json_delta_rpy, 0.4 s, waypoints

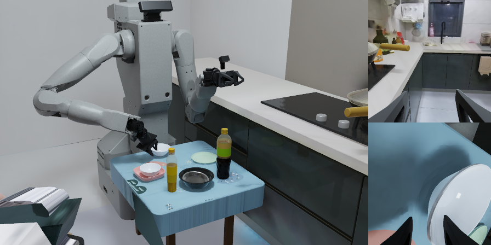R 270 -86 39, -19 51 -84, -29 79 54, 34. L 606 178 462, 99 7 12, 7 -100 0, 55. Camera 1974 -814 875, -83 44 -34, 47 88 0

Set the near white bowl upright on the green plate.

{"right": {"position": {"x": 0.4, "y": 1.4, "z": -0.8}, "rotation": {"roll": 0.1, "pitch": 0.1, "yaw": -0.1}}, "left": {"position": {"x": -0.1, "y": 0.0, "z": 0.2}, "grip": 0.62}}
